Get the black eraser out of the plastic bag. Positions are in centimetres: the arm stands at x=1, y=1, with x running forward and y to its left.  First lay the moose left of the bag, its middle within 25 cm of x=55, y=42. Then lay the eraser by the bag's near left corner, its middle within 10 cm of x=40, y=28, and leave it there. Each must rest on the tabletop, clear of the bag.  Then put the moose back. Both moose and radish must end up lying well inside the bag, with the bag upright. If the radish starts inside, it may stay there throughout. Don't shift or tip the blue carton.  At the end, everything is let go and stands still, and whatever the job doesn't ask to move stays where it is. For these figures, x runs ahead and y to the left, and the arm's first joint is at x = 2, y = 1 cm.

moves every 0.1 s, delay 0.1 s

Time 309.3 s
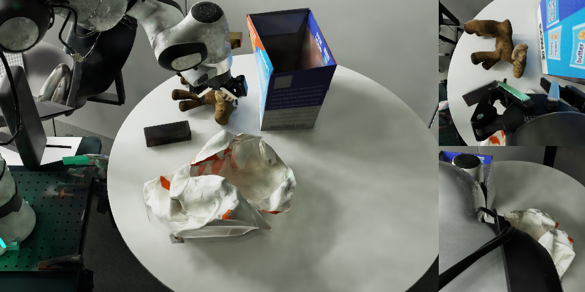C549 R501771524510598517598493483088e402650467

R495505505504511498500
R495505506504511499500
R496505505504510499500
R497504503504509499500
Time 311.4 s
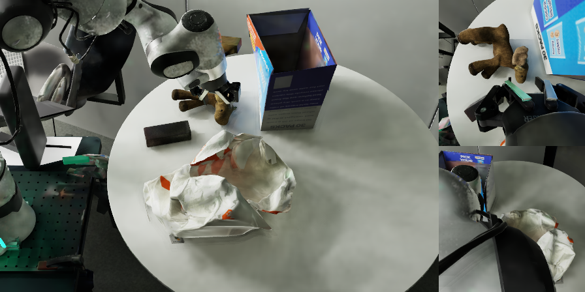C549 R500776527515597521595492471066e403651469

R510526509500495500500
R511520509500496500500
R512517509501496500500
R512515508501496500500
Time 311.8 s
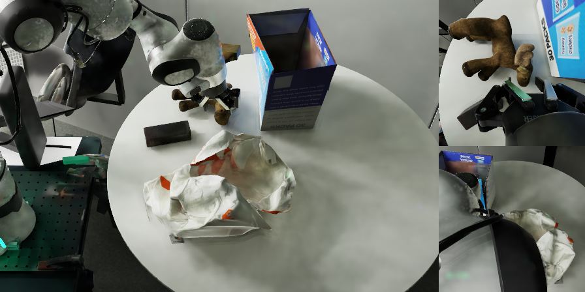C549 R500783528514597520596492473067e407654471

R511515508501496500500
R511515507500496500500
R511514507500497500500
R511511506501497500500
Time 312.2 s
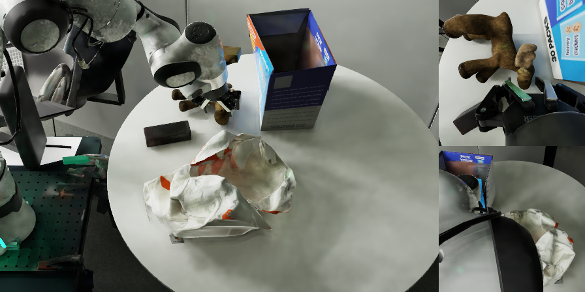C549 R500786529514597521596492473067e409655472

R510508506501497499500
R509507505501497499500
R509506505
R508506504
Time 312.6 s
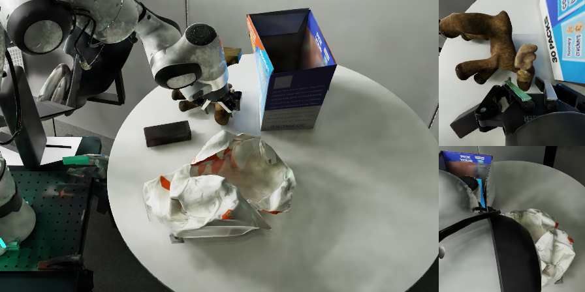C549 R501787529514597521596492474067e410656472

R508505503
R506504502
R504502502
R501501502
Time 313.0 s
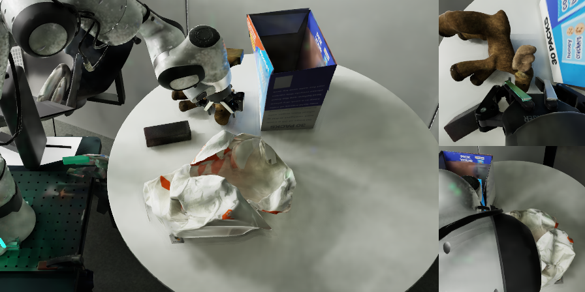C549 R503788530514597522597491476067e411657472

hold
R498499500
R498498499
R499499499
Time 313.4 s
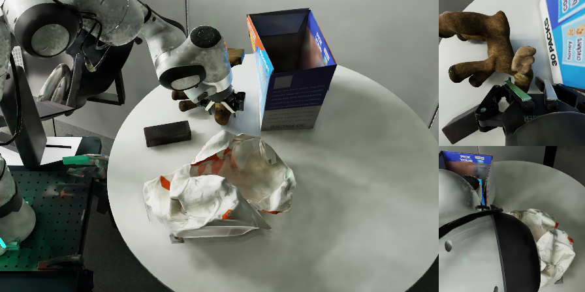C549 R503788530514597522597491476067e412658473

R499499499
R499499499
R499499499
R499499499
R499499499
R499499499499500500460
R499499499499500500460
R499499499499500500460
R499499499499500500460
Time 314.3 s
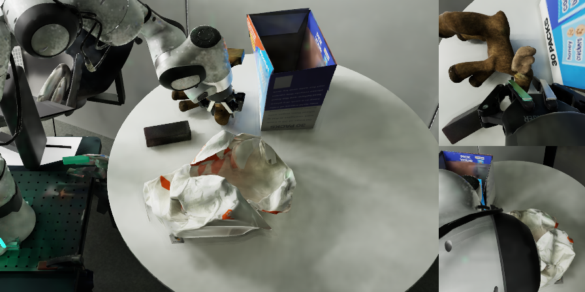C549 R503788530514597522597491476049e412658473

R498499499499500500460
R498499498499500501460
R498499498499500501461
R498499498499500501461
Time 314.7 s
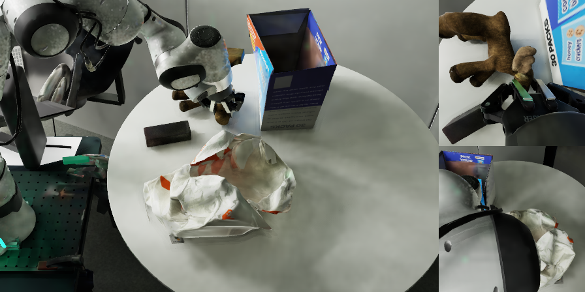C549 R503788531514597522597491476039e412658473

R498499498500500501462
R499500498
R499500499
hold
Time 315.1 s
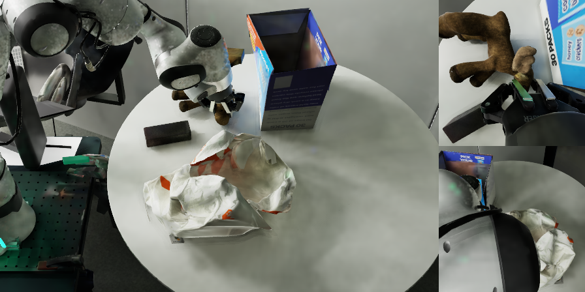C549 R503788530514597522597492476039e412657473

hold
R500486495500499500490
R501473490499497499490
R505461474498492499490
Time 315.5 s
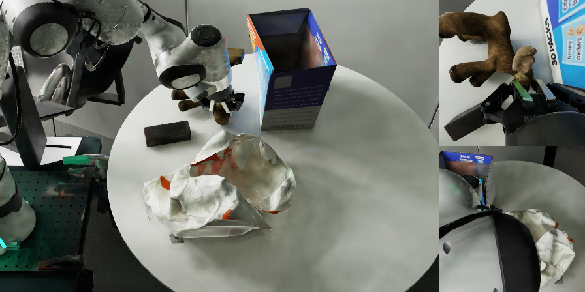C549 R503786530513597521597492477039e410656471

R507453460497486499490
R509460458497486499490
R509471463497488500490
R507483474498490500490
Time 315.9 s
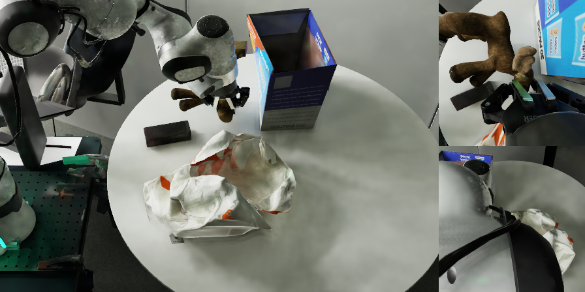C549 R505775520511597520599492486039e406652467

R505491484498491500490
R506495490498492500490
R507496493499493500490
R509495494499494500490
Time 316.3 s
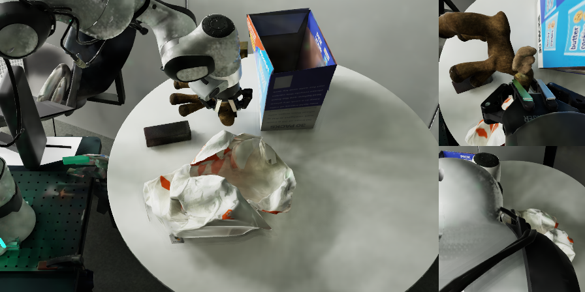C549 R506771514508598519599493493039e404650464

R509494494499495500490
R510494493499495499490
R509494493499495499490
R508496495500496499490
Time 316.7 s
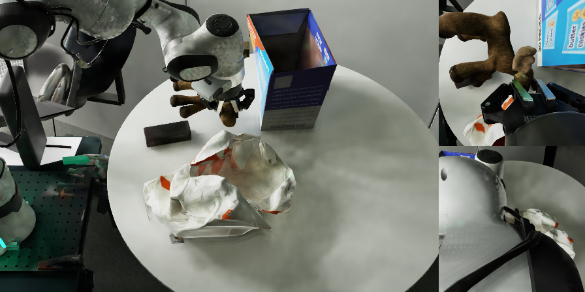C549 R506770511507598518600494496039e404650463

R507497498500496499490
R506498500500497499490
R506499501
R506499501
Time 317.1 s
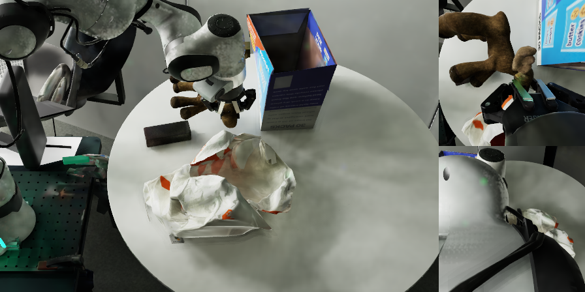C549 R507769510507598518600493497039e404650463

R506499501
R505499501
R504500501
R503502501
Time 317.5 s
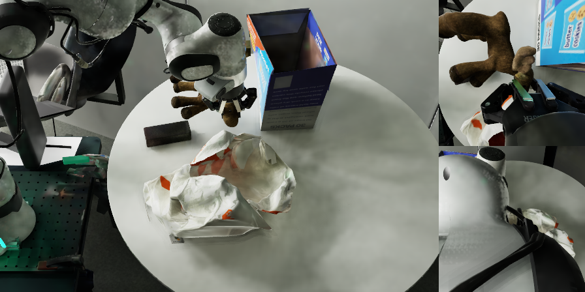C549 R508768510507598518600493499039e404650463

R502502501
R502503501
R501503502
R501502502
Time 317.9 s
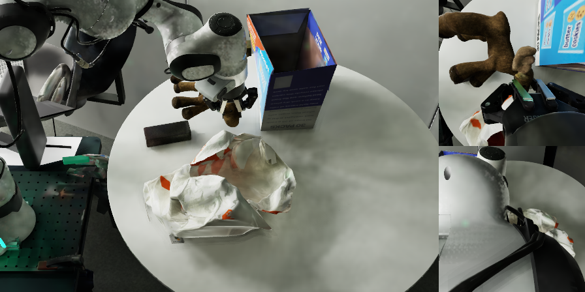C549 R508768510507598518600493500039e405650463

R501501502
hold
hold
hold
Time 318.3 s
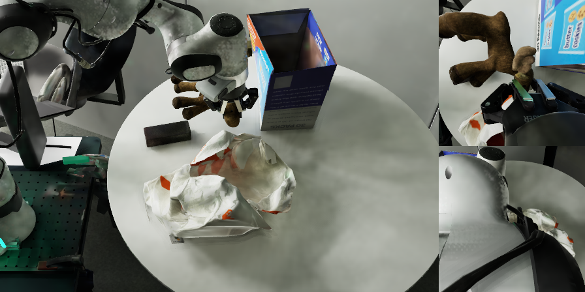C549 R509769511507598518600493500039e405651463

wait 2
R506493488499496502490
R513487476498492503490
R520481467497488504490
R526480463496487505490
R528481463496486506490
